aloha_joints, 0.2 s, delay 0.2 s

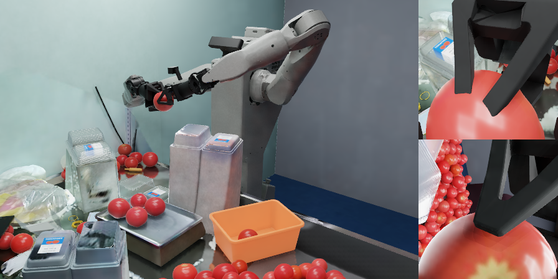R joints -55 -58 44 119 -7 23 35, 509 -37 483, 17 97 -15, 13 13 98, 70. L joints -27 145 33 -117 115 -3 29, 505 -24 495, 17 -87 -46, -98 -17 -3, 89. Torso joints -306. Base. Head 0 54. Camera 1650 1139 913, -73 -60 -34, -63 77 0
[-0.475, 2.529, 0.569, -2.045, 2.003, -0.046, 0.507, 0.98, -0.955, -1.012, 0.768, 2.079, -0.120, 0.393, 0.604, 0.78, -0.306, 0.000, 0.000, 0.000, 0.000, 0.946]

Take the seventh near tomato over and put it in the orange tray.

[-0.494, 2.549, 0.580, -2.041, 2.008, -0.054, 0.493, 0.89, -0.955, -1.012, 0.768, 2.079, -0.120, 0.393, 0.604, 0.66, -0.306, 0.000, 0.000, 0.000, 0.000, 0.946]
